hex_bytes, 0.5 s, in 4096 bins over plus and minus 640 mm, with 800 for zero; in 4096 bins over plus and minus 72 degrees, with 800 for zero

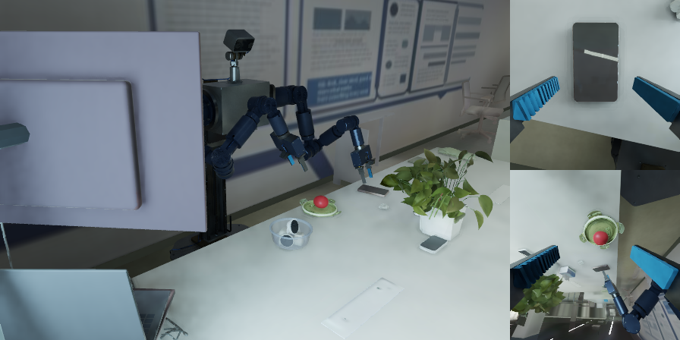R 184 530 1512, 43 87 23, -49 1 87, 88. L 585 714 1835, 28 94 -20, -57 0 -82, 92. Base. Camera 783, 0 34 94, 100 0 0

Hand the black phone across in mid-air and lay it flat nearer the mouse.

8008008008008008000B77F57FD8508018057FD013800800800
